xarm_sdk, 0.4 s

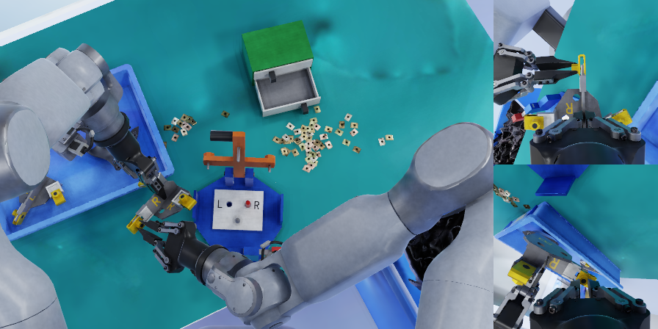R 335 187 147, 47 72 -51, -88 33 -34, 12. L 395 155 128, -42 -38 -82, 48 68 -56, 4. Camera 115 3 1254, 29 0 -96, -2 -100 0
right.set_servo_cartesian([334.7, 187.2, 147.3, -146.3, 52.4, -82.8])
right.set_gripper_position(116)
left.set_servo_cartesian([394.9, 154.5, 127.5, -145.8, -6.1, 140.8])
left.set_gripper_position(37)

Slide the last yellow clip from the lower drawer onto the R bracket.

right.set_servo_cartesian([345.2, 179.1, 145.3, -146.0, 52.2, -82.8])
right.set_gripper_position(0)
left.set_servo_cartesian([394.8, 154.7, 127.5, -145.8, -6.1, 140.9])
left.set_gripper_position(0)
